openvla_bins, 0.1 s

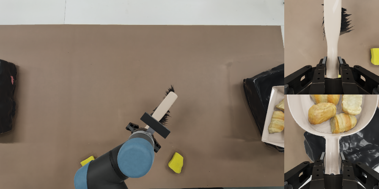R 694 134 656, -40 1 92, 30 -94 15, 28. L 9 143 673, 8 2 100, 79 61 -8, 21. Camera 874, 2 -15 -99

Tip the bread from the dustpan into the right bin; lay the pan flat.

144 117 130 128 128 119 1 112 125 127 128 128 126 1
